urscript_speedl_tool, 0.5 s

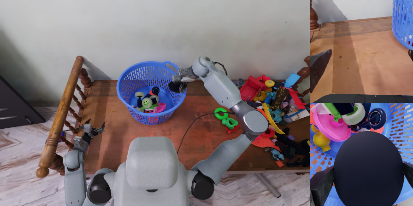R 159 856 697, -32 90 29, -14 -34 93, 86. L -356 1002 514, 19 27 95, 98 0 -19, 101. Camera 1152, 2 84 55, 100 -3 0

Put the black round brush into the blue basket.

speedl(in_tool([-0.005, 0.021, 0.124, 0.24, -0.18, -0.20]), a=5) # right
rq_move(143) # right
speedl(in_tool([0.000, 0.000, 0.000, 0.00, 0.00, 0.00]), a=5) # left
rq_move(0) # left
